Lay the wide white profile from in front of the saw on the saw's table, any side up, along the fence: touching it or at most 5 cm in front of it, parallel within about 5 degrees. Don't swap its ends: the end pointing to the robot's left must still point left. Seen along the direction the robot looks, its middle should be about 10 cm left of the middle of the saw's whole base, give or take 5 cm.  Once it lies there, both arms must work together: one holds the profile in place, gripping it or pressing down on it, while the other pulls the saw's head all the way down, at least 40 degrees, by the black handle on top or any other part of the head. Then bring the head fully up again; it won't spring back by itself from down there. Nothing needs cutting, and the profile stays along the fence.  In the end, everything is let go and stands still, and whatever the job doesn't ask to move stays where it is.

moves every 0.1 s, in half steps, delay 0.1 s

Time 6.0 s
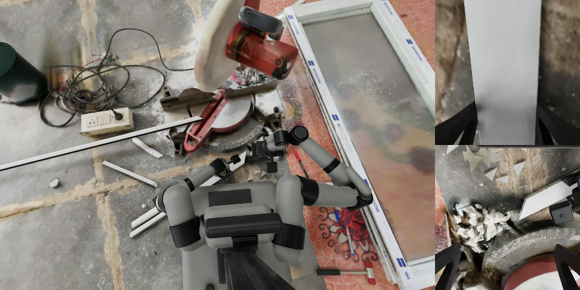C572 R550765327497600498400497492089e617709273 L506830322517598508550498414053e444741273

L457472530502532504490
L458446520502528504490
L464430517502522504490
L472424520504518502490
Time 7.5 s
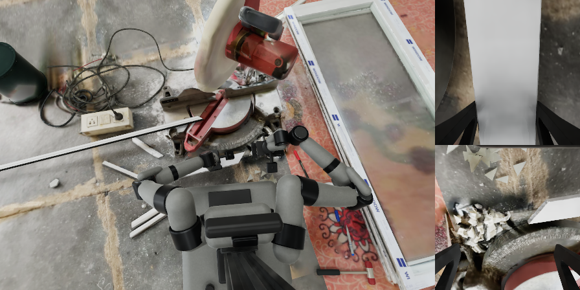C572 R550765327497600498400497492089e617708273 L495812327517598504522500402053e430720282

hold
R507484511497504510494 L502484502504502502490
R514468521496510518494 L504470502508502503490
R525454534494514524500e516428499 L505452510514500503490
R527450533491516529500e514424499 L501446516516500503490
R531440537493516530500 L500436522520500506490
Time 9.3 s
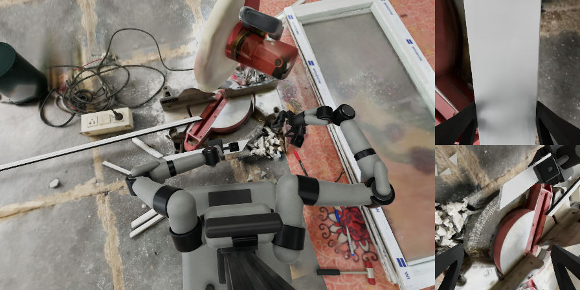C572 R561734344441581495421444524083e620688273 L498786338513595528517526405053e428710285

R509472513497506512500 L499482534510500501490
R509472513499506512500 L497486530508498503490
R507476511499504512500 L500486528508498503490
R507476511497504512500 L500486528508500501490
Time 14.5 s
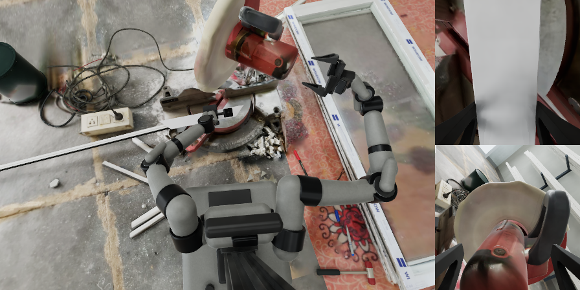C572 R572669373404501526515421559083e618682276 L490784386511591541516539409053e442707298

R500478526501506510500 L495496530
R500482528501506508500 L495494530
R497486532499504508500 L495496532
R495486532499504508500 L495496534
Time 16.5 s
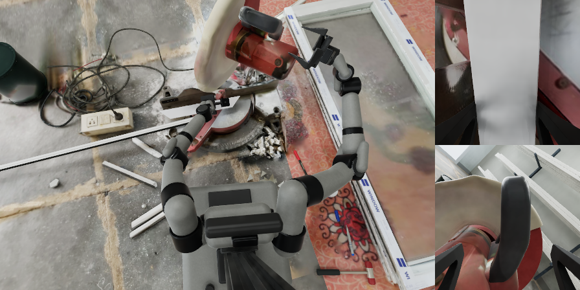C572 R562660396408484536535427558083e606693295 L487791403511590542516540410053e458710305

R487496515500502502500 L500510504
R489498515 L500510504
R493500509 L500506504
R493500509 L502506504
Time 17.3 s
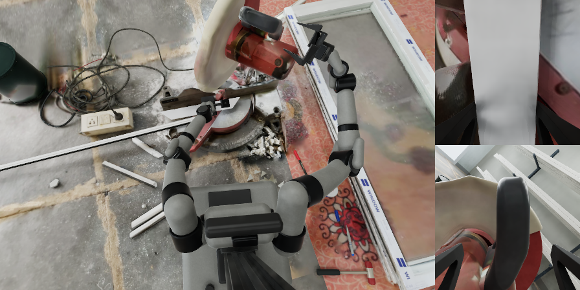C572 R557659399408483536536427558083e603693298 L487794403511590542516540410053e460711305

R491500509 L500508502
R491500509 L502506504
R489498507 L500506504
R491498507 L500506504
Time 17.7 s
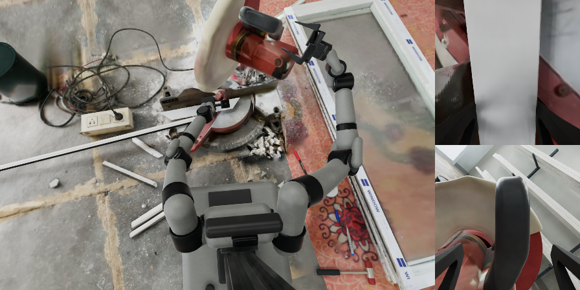C572 R556658400408483536536427558083e603693298 L487795403511590542516540410053e461712306

R491500509 L500506504
R489500509 L502506502
R489500509 L502506502
R491498507 L502508502
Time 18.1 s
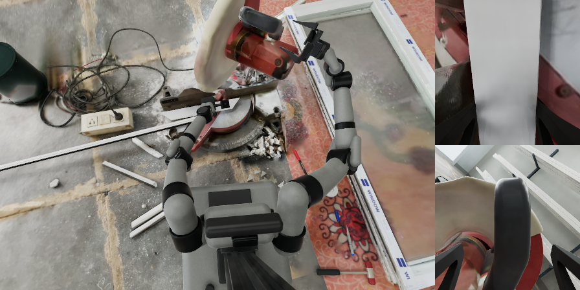C572 R554658401408483536536427558083e602693299 L487796404511590542515540410053e462712306

R495500506 L502506502504500500515
R499500506 L500504502502500500515
R499502506 L498504500502500500513
R500500504 L498506498
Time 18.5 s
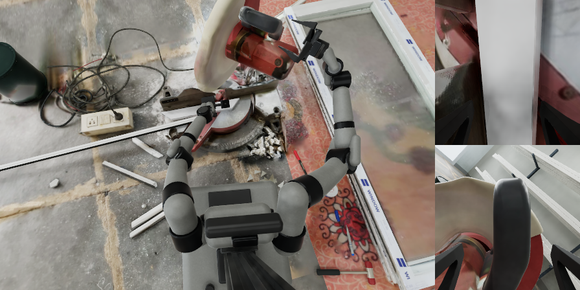C572 R553658401408483536537427558083e601693300 L487796404511590543515541410065e462712306

L498506498
L496508498
L496506498
L496502500
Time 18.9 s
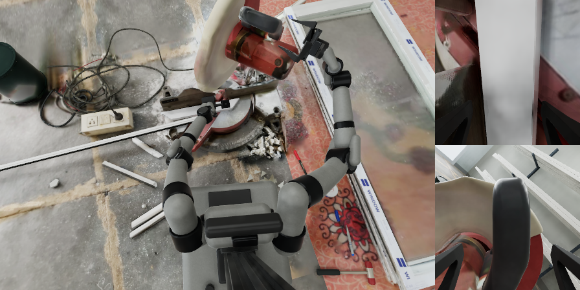C572 R553658402408483536537427558083e601693300 L488796404511589543515542410066e462712306

L500500500
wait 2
R488498505 L495492493500498498500
R477498510 L491482489501498494500
R469496509 L483476488501496494500
R477496506 L477482492
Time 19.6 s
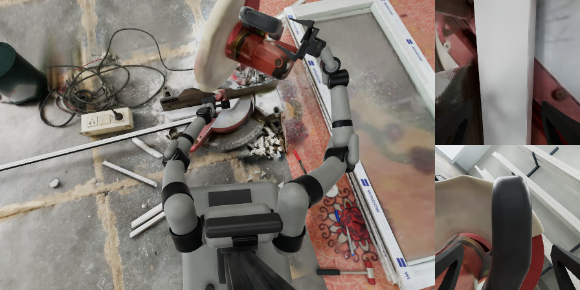C572 R551658403409483537537427558083e600693301 L488794402513589544517541411066e458713304

R481494506 L474482494502496496500
R483496509 L476480494503498492500
R479496506 L469484491503496494500
R479496506 L465488489501494494500
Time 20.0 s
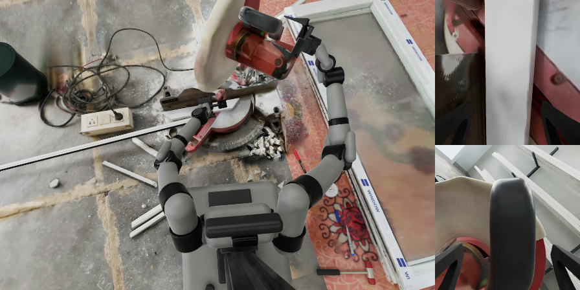C572 R547657405409483537537427558083e598693303 L484791401516588545521542412066e451712302

R479496506 L471486489501496492500
R481496506 L477488492501496494500
R486498505 L471494491501496494460
R492498503 L473496492501496492460
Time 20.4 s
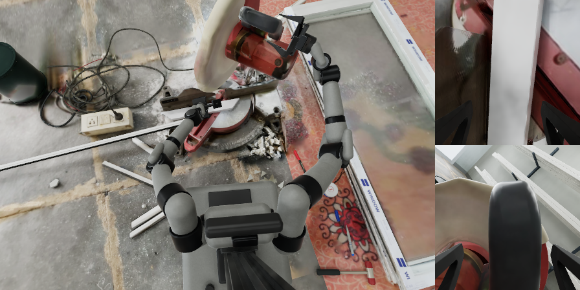C572 R543657406409483537537427558083e596692304 L479788399518587547525542413059e444711299

R492498503 L467496491503496490460
R492498503 L466496493503496490469
R490498503 L467496491501496492485
R492498503 L469496491501496492500
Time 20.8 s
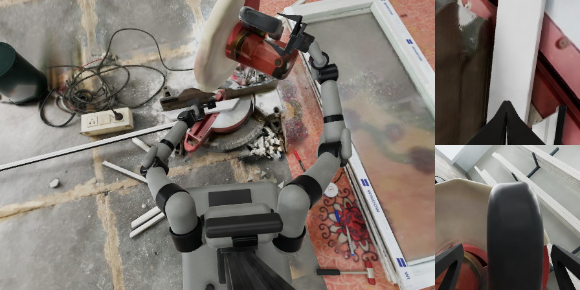C572 R541656407409483537537427558083e595692305 L472788397522585548530541414000e439712296

R492498503 L472494494503496490500
R494498501 L480496496501496494500
R496500500500500500471 L478500494501496494500
R498500500500500500471 L478498496501496492500
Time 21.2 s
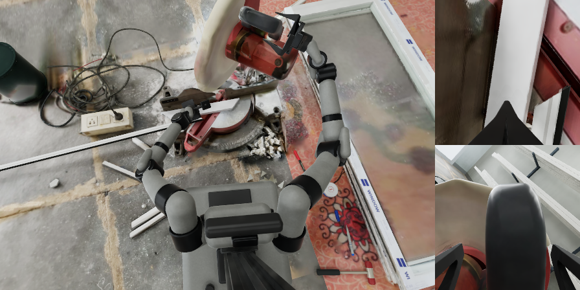C572 R540656407409483537537428558077e594692306 L468787397525583550533541415000e435712293

R496500500500500500485 L468498495501496492500
R496500500 L464500493501496492500
R494502499 L466498493501496490500
R492502499 L470498493503496490500
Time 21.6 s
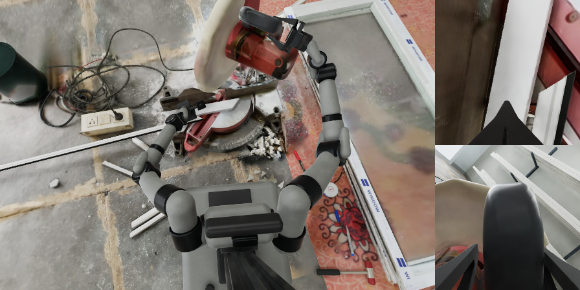C572 R540656408409482537538428558055e594692306 L463787396528581551538539416000e432712291

R492502499 L470498493503496492500
R490504497 L470500493501496492500
R488506497500496498500 L470500495501496492500
R486508497 L470498495501496492500
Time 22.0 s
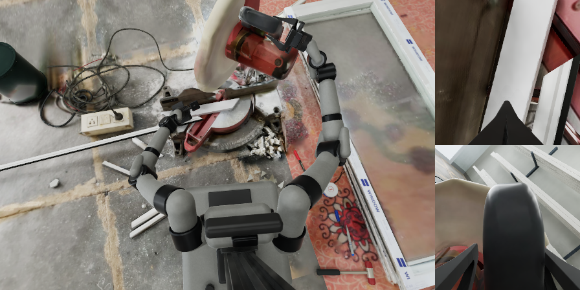C572 R540656408409482537538428558055e594692306 L457786395532578553542539418000e429712288

R484508495498496498500 L468500493501496492500
R483512492498494496500 L466504493501496492500
R481514492498494496500 L465504491501496492500
R483514492498494496500 L479504492499498494500
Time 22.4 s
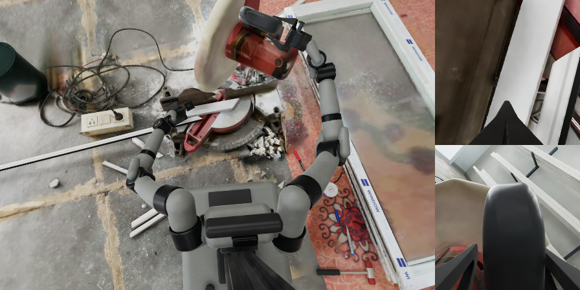C572 R540656408409482537538428558055e593692306 L452786395534576556546538420000e427713286

R479516492498494496500 L478504494499498494500
R475518490499492494500 L476502496499500494500
R473520490499492494500 L468502495499498494500
R469524487499490494500 L464504495499496494500
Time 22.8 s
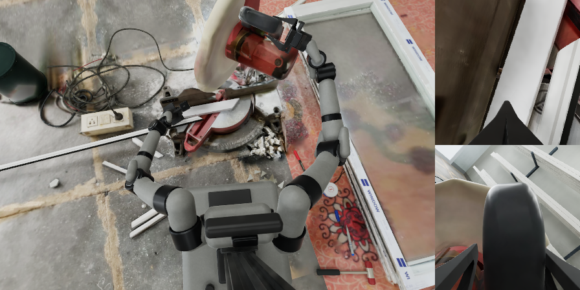C572 R540656408409482537538428558055e593692306 L447786394536574556549537421000e426714285

R467526487499490492500 L468504495501496492500
R463526485499488492500 L472508496501498492500
R459528484499488490500 L470512495
R457532482499486490500 L472514498498500496500
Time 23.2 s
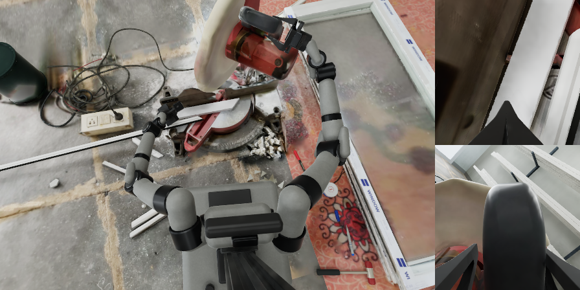C572 R540656408409483537537427558056e593692306 L441787394538572558552536422000e426714284

R455534482497486490500 L482510502
R452536480497486490500 L492516501500500496500
R450538478497484490500 L496524502
R446540477497484490500 L498528500
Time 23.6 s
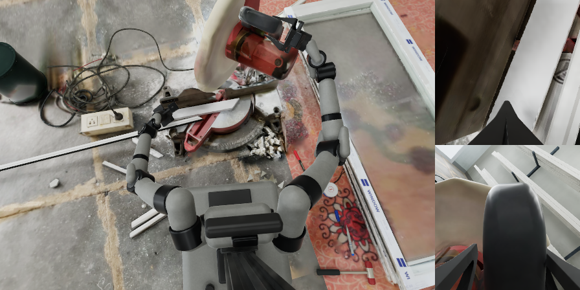C572 R539656408409483537537427558056e593692306 L435789394538571559553535423000e427716285

R444542473499484488500 L502528498
R443544467499484488500 L508524501498502496500
R441548463499482488500 L507526493496502498500
R439548461501482486500 L507528485494502499500
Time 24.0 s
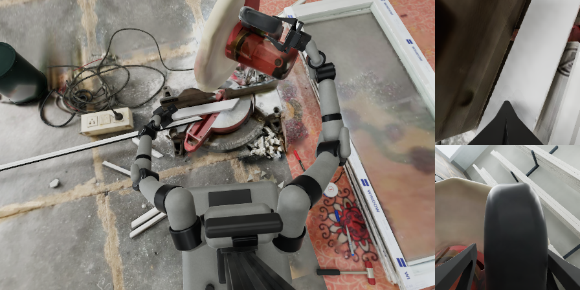C572 R539656408409483538538427557058e594692306 L434794394538571559554534423000e430719287

R438550456501480486500 L506528480492502499500
R439550459501480486500 L504528480492500499500
R436552454501480484500 L502536474490500499500
R434554450503480484500 L503546468488500501500
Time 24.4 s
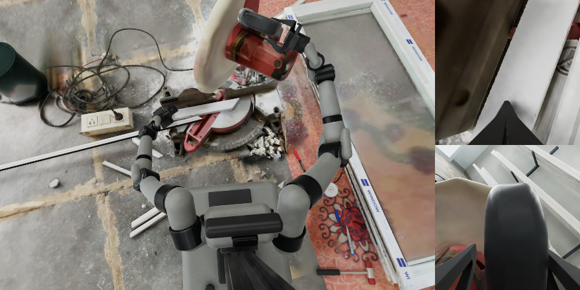C572 R538657406409483538538426556058e595693304 L434795394538571558554534423000e431719287

R432556446503480484500 L501554464486500501500
R433560444503480484500 L501552464486500501500
R431562440503480484500 L501552464486500501500
R431564440504478482500 L501552464486500501500
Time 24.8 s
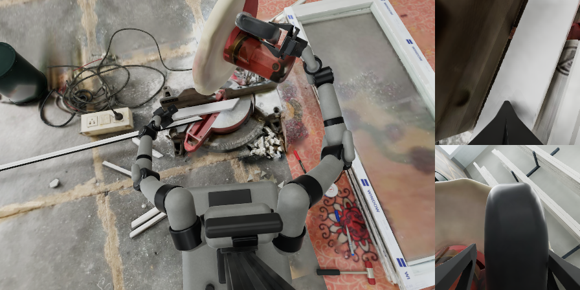C572 R536658403409484539537424554058e598693302 L434795394538572559554534423000e431719287

R436560448501478484500 L501552464486500501500
R436560448501480486500 L501552464486500501500
R435564442503480484500 L501552464486500501500
R433568436504480482500 L501552464486500501500
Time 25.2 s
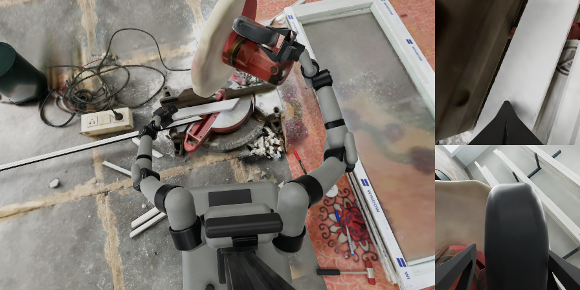C572 R534660399409484538535422552058e600694300 L434795394538572559554534423000e431719287

R435566438501480484500 L501552464486500501500
R437568440501480484500 L501552464486500501500
R437568440501480484500 L501552464486500501500
R437570436501480484500 L501552464486500501500
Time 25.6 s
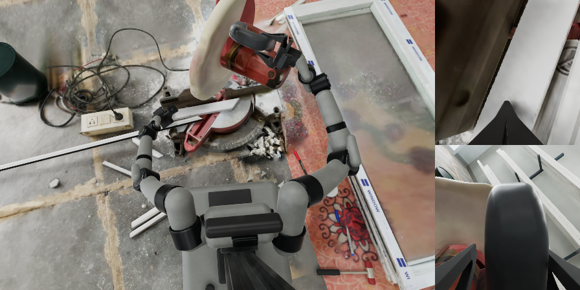C572 R531662395408486538533419549058e603694298 L434795394538572559554534423000e431719287

R437572436501480484500 L501552464486500501500
R437572436501480484500 L501552464486500501500
R439572436501482486500 L501552464486500501500
R441572437501482486500 L501552464486500501500
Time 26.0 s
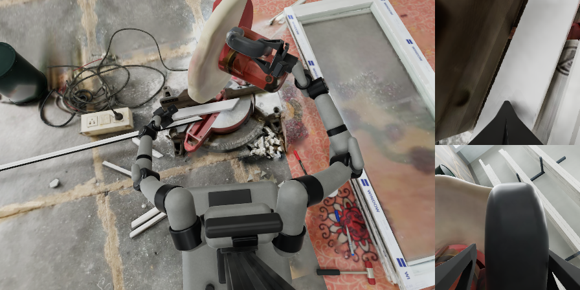C572 R528664390408486537531417546058e605694295 L434795394538572559554534423000e431719287

R443572437501480484500 L501552464486500501500
R443572439501480484500 L501552464486500501500
R443574437501482484500 L501552464486500501500
R445574437499482486500 L501552464486500501500
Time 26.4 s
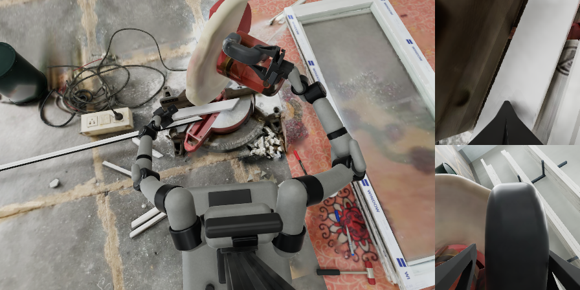C572 R525667386408487536529414542058e607695293 L434795394538572559554534423000e431719287

R445574437499482486500 L501552464486500501500
R449574439499484484500 L501552464486500501500
R451572441497484484500 L501552464486500501500
R453572444497484486500 L501552464486500501500
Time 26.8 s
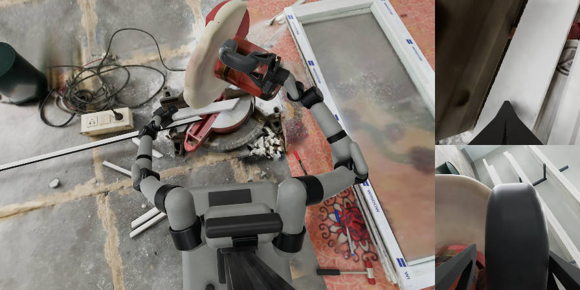C572 R522671381407488535526411538058e609695291 L434795394538572559554534423000e431719287

R454572448499486486500 L501552464486500501500
R455574446499486486500 L501552464486500501500
R455574444497486486500 L501552464486500501500
R457574444497486486500 L501552464486500501500
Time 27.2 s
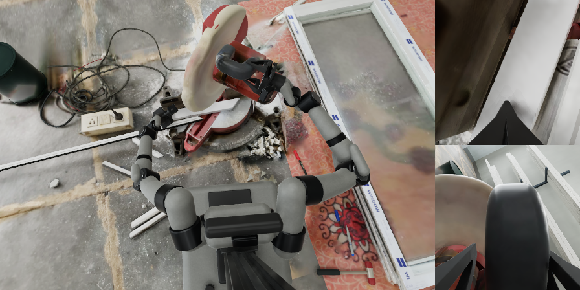C572 R519674377407488534524409534058e610696289 L434795394538572559554534423000e431719287

R459574446497488486500 L501552464486500501500
R462570451497488486500 L501552464486500501500
R464570453497488486500 L501552464486500501500
R464570453497488486500 L501552464486500501500
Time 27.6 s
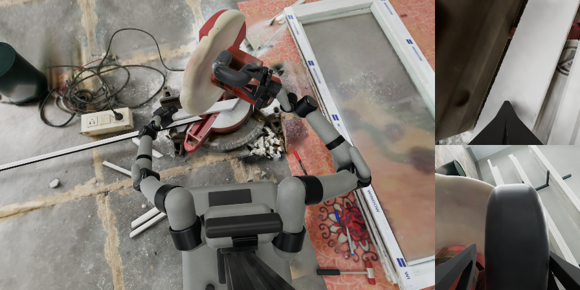C572 R516678372406489534522407531058e611696287 L434795394538572559554534423000e431719287

R464574451497490486500 L501552464486500501500
R464574451497490486500 L501552464486500501500
R466574451497490486500 L501552464486500501500
R468572453497490486500 L501552464486500501500
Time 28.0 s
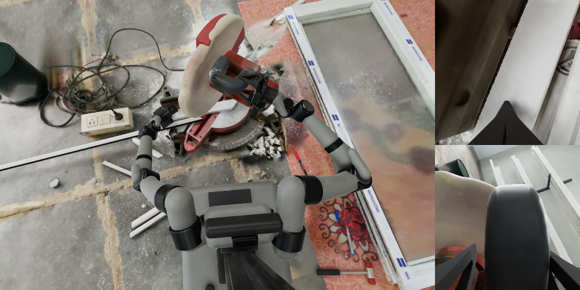C572 R513682367406490533519406527058e612698286 L434795394538572559554534423000e431719287

R472566457495492488500 L501552464486500501500
R473566460495492488500 L501552464486500501500
R475566460497492488500 L501552464486500501500
R475568460497492488500 L501552464486500501500
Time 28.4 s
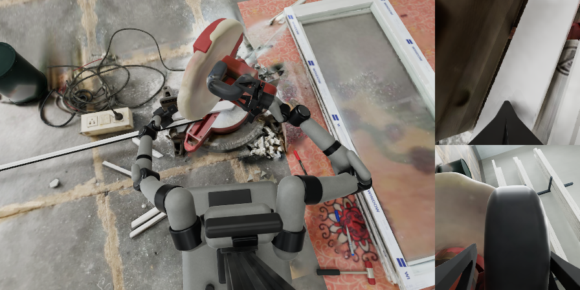C572 R510686364406491532517404524057e612699285 L434795394538572559554534423000e431719287

R475570460497492488500 L501552464486500501500
R475570460497494488500 L501552464486500501500
R477570460495494488500 L501552464486500501500
R481564464495494488500e505498490 L501552464486500501500
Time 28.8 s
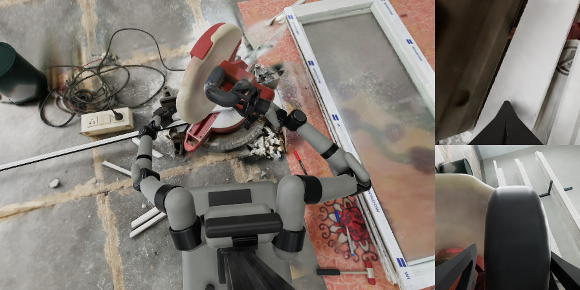C572 R508690360406492532515403520057e613701284 L434795394538572559554534423000e431719287

R483564468495494488500e503496492 L501552464486500501500
R485562469497496486500 L501552464486500501500
R485564471497496486500 L501552464486500501500
R483566468497496488500 L501552464486500501500
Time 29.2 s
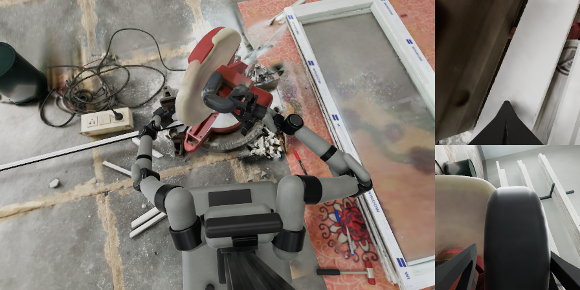C572 R505695356405494531512402516057e613701283 L434795394538572559554534423000e431719287

R483568468497496488500 L501552464486500501500
R483568468497496490500 L501552464486500501500
R486564473495496490500e501500494 L501552464486500501500
R488564473495498490500e503498494 L501552464486500501500
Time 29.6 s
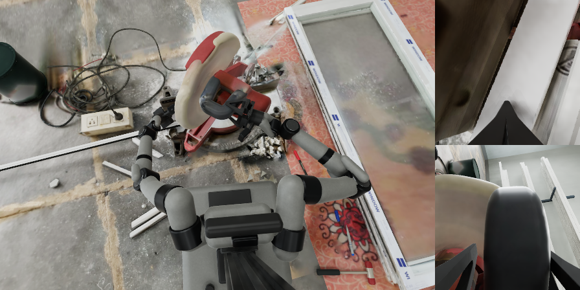C572 R503700353405494530510401513057e613702282 L434795394538572559554534423000e431719287

R490560475497498486500 L501552464486500501500
R492558479499498488500 L501552464486500501500
R490564475497498488500 L501552464486500501500
R488568473495498490500 L501552464486500501500
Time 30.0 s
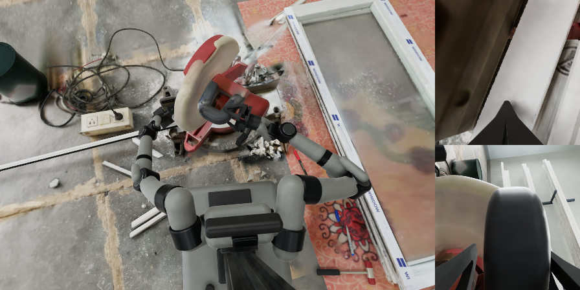C572 R501705349405496530507401508057e613703282 L434795394538572559554534423000e431719287

R490566475495498490500 L501552464486500501500
R492564477497500490500 L501552464486500501500
R494564479497500490500 L501552464486500501500
R494564479497500490500e499508494 L501552464486500501500
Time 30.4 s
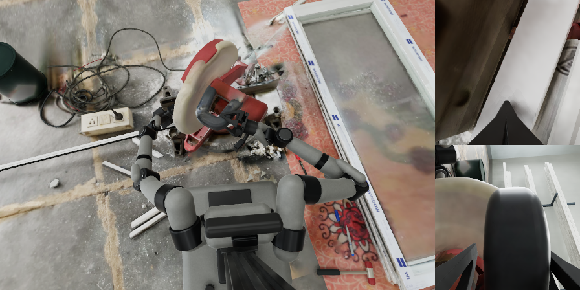C572 R499710346405497530505400505057e613705281 L434795394538572559554534423000e431719287

R494564479497500488500e499506494 L501552464486500501500
R496564482497498488500 L501552464486500501500
R497562486497500488500 L501552464486500501500
R495564484495500488500 L501552464486500501500
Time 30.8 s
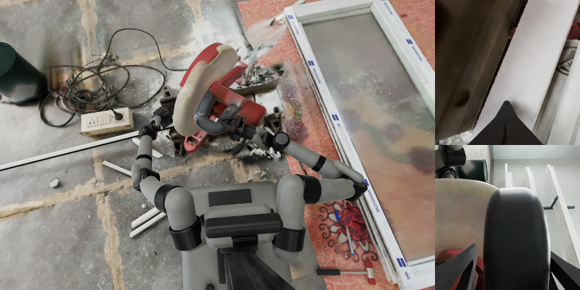C572 R497715344405498530503400502057e612707280 L434795394538572559554534423000e431719287

R495564484495500490500 L501552464486500501500
R499558488495502490500 L501552464486500501500
R499554490495502490500 L501552464486500501500
R501554492495502490500 L501552464486500501500
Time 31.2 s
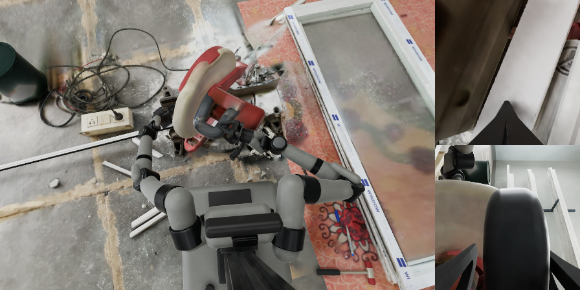C572 R496719341404499529501400499057e612710280 L434795394538572559554534423000e431719287

R501554492495502490500 L501552464486500501500
R501552492495502490500 L501552464486500501500
R503552492495502490500 L501552464486500501500
R503550494495502490500 L501552464486500501500
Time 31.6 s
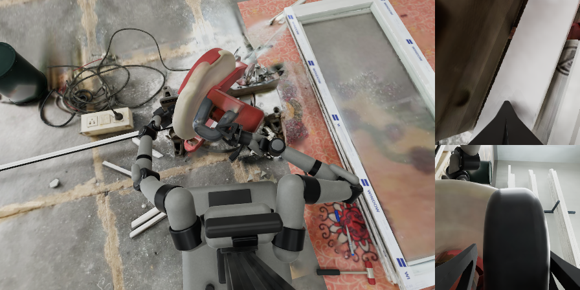C572 R495722340404500529499400497057e611712279 L434795394538572559554534423000e431719287

R503548494495502492500 L501552464486500501500
R504546496495502492500 L501552464486500501500
R504546496493502491500e500500498 L501552464486500501500
R504546496493502489500 L501552464486500501500
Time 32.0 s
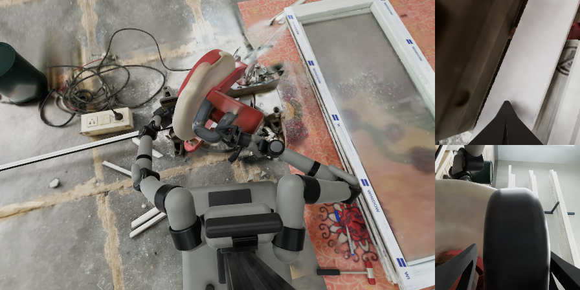C572 R494724339404500529499400496057e611713279 L434795394538572559554534423000e431719287

R504548496495502490500 L501552462486500501500
R506546499497502490500 L501552464486500501500
R504548496495502490500 L501552464486500501500
R504548496493502489500 L501552464486500501500
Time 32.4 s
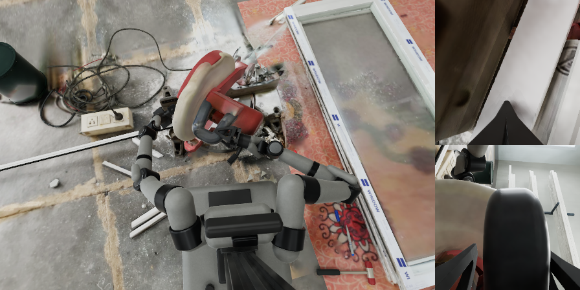C572 R494726338404500529498400494057e611713279 L434795394538572559554534423000e431719287

R504548496493502489500 L501552464486500501500
R504548496495502490500 L501552464486500501500
R504550496495502490500 L501552464486500501500
R506546497493502491500 L501552464486500499500
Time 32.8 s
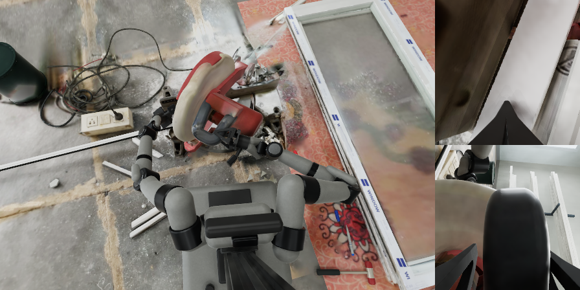C572 R493728337404501529497400493057e610714279 L434795394538572559554534423000e431719287

R506542501493502491500 L501552464486500499500
R508538501493502491500 L501552462486500501500
R508538501493502491500 L501552462486500501500
R508538501493502491500 L501552462486500501500
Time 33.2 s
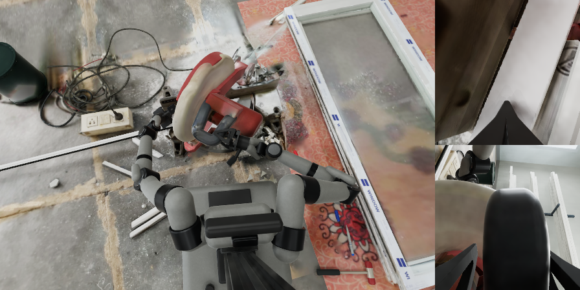C572 R493728337404501529497400493057e610715278 L434795394538571558554534423000e431719288

R508540501493502491500 L503552462486502501500
R508538501493502491500 L503552462486502501500
R508540501493502491500 L501552462486500501500
R508540501493502491500 L501552462486500501500
R508526503495502493500 L501552462486500501500
R508514505494502495500 L503552464486500501500
R505504507496502500500 L503552462486502501500
R505506507 L501552462486500501500
R507496509498504500500 L501552462486500501500
R507484513498504502500 L501552462486500501500
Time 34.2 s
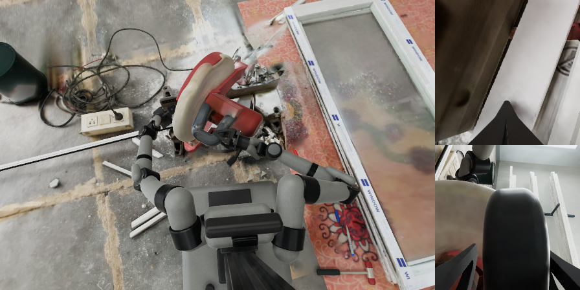C572 R493728337404501529497400494057e610715278 L434795394538572558554534423000e431719288

R507484513 L503552462486502501500
R509480517500504502500 L503552464486502501500
R510468521502504504500 L501552462486500501500
R512458525501504506500 L501552462486500501500
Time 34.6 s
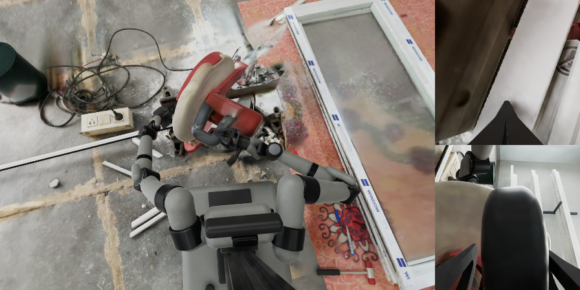C572 R493728338405501530498400498057e610714278 L434795394538572558554534423000e431719288

R510460523506504505500 L501552462486500501500
R512452525506504505500 L503552464486500501500
R514448527503504506500 L501552462486500501500
R515442529503504506500 L501552462486500501500
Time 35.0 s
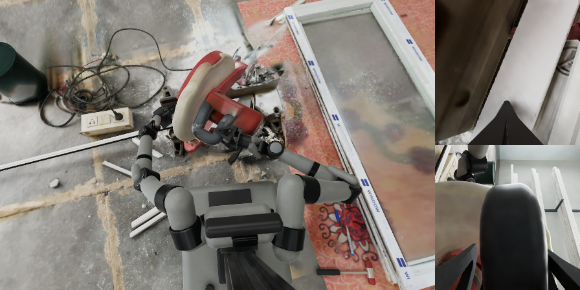C572 R494726339405501530499400501057e611713279 L434795394538572558554534423000e431719288

R512450527506504505500 L501552462486500501500
R512452527504504504500 L503552462486500501500
R516452527502504504500 L503552462486500501500
R517448530501504506500 L503552464486500499500
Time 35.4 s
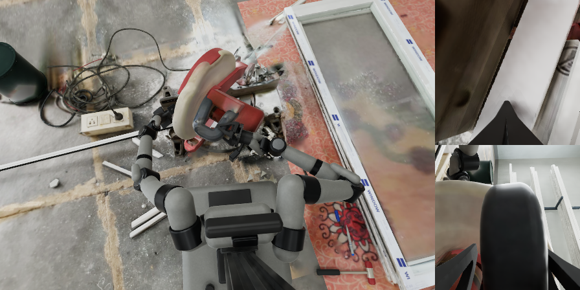C572 R496721341405500530501400504057e612710280 L434795394538572558554534423000e431719288

R515446531503504506500e503486506 L503552462486500499500
R515450529504504504500 L501552462486500501500
R515454529502504504500 L501552462486500501500
R515454529500504504500 L503552462486500501500
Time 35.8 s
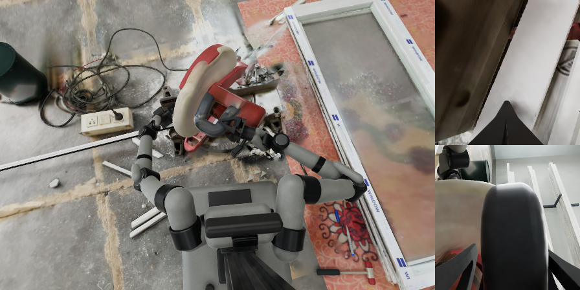C572 R498716344405499530503400506057e612707280 L434795394538572558554534423000e431719288

R517452530499504506500 L503552462486500501500
R517452530501504506500 L503552464488500501500
R519454530502504504500 L503552462488502499500
R519454532500504504500 L501552462486500499500
